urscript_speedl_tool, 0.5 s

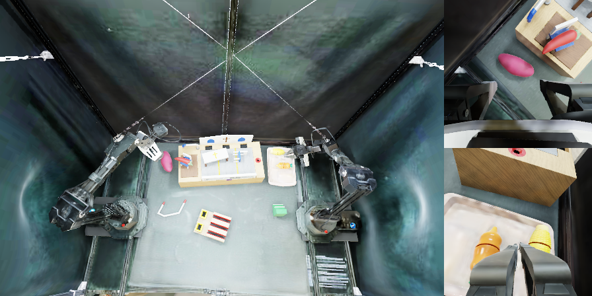R 371 1174 513, -74 68 5, -17 -25 95, 0. L -279 1033 464, 19 96 22, 69 3 -72, 61. Camera 1249, 2 90 43, 100 -3 0

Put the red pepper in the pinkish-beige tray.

speedl(in_tool([-0.002, 0.001, -0.001, 0.00, 0.00, 0.00]), a=5) # right
rq_move(255) # right
speedl(in_tool([0.038, 0.036, 0.009, -0.13, 0.01, 0.69]), a=5) # left
rq_move(26) # left
